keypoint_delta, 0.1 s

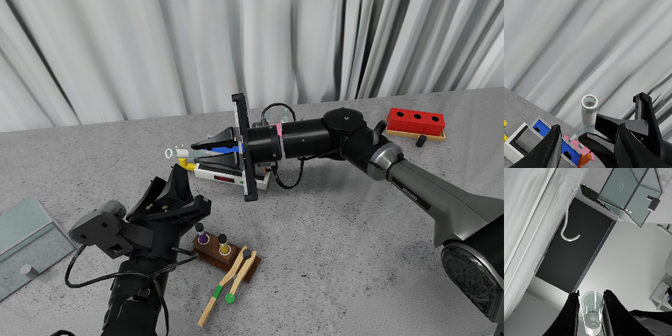R -80 448 368, -98 17 -5, 13 52 -84, 13. L -118 418 296, 3 -1 100, 75 -66 -3, 37. Camera 657, 0 80 60, 100 0 0

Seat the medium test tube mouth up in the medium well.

R500500500502507489498493511 L500498519497502500503496499
